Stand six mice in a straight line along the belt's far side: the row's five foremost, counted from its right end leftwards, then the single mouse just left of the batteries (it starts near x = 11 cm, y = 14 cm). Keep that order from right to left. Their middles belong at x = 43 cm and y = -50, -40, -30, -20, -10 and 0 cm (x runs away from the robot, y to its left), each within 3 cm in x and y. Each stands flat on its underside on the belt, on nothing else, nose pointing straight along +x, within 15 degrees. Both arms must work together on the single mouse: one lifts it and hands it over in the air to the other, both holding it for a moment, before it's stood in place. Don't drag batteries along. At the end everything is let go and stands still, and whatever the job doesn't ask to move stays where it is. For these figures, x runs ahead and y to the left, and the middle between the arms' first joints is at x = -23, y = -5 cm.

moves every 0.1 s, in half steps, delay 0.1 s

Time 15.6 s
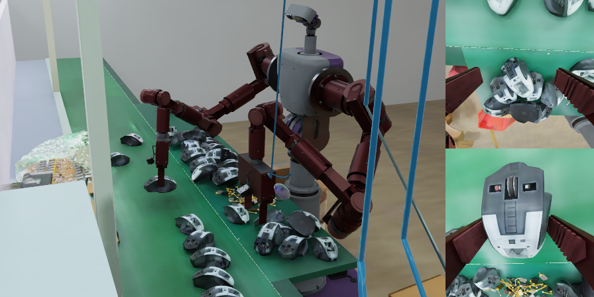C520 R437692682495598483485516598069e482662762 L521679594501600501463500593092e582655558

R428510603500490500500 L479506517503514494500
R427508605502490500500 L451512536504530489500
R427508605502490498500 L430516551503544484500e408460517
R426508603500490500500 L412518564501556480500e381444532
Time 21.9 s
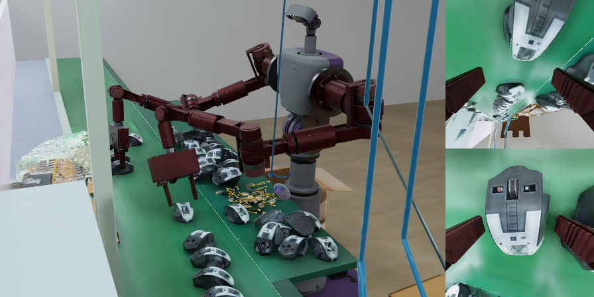C520 R390704749500599483459516590088e465662801 L464691643524589461586499551088e518627618

L485498562500518502500
L491498539500512502500
L495498515
L497500506
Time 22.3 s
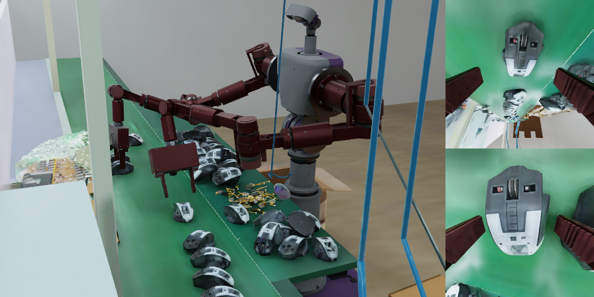C520 R390704749500599483459516590088e465662801 L461691655518589458592500540091e516625628

L500500500
hold
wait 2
L502504500500508500500
L504508501500516500500
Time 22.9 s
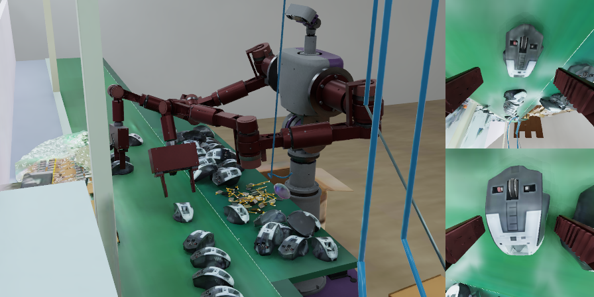C520 R390704749500599483459516590088e465662801 L461691655517589458592500538091e516626628

L506526501500524500500
L508542501500530500500
L506550499498518498500
L502554498
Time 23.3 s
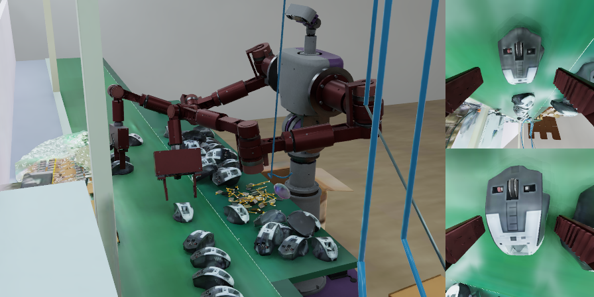C520 R390704749500599483459516590088e465662801 L462697655510589456597500523091e517628625

L500542500
L502528500
L500512500502500500495e499494496
L500502500502500500495e497488493
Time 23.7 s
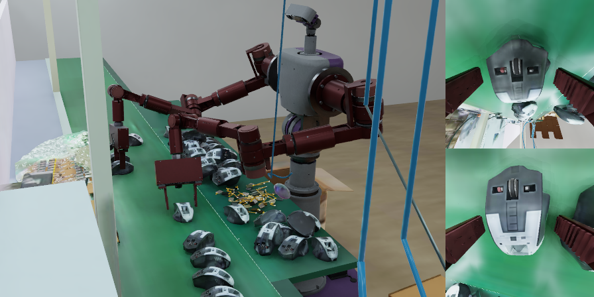C520 R390704749500599483459516590088e465662801 L462705655511589456598499522089e518632625

L500498498500500502493
L500500500500500500493
L500500500500500500493
L500500500500500500493
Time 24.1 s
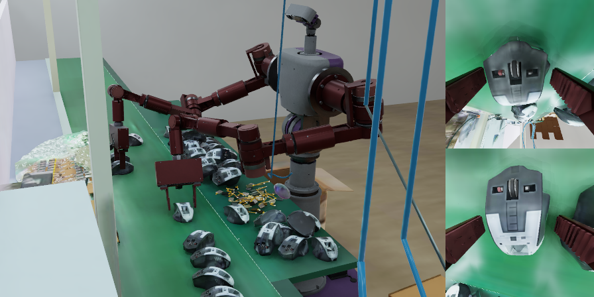C520 R390704749500599483459516590088e465662801 L462705655510589456598500522081e518631625

L500500500500500500493
L500500500500500500493
L500500500500500500493
L500500500500500500493
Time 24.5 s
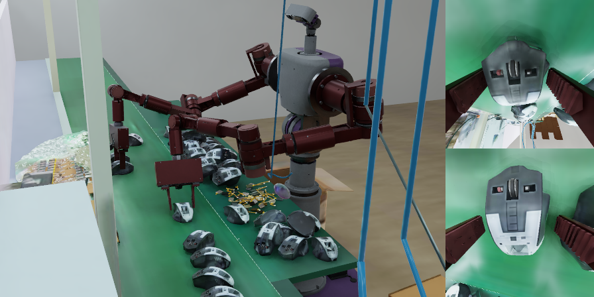C520 R390704749500599483459516590088e465662801 L462705655511589456597500522071e518631625

L500500500500500500493
L500500500500500500495
R500490500 L500486500500500500495
R500480500 L500474500500500500506
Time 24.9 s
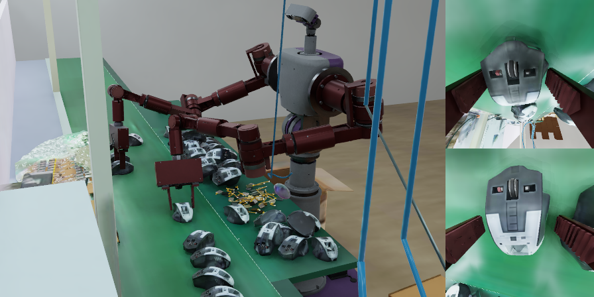C520 R390704749500599483459516590088e465661801 L462704655510589456598500522070e518630624

R500456500 L500444500
R500436500 L500422500
R525444470502492502500 L496434501500478500500
R553462438503486507500 L494454501502454500500
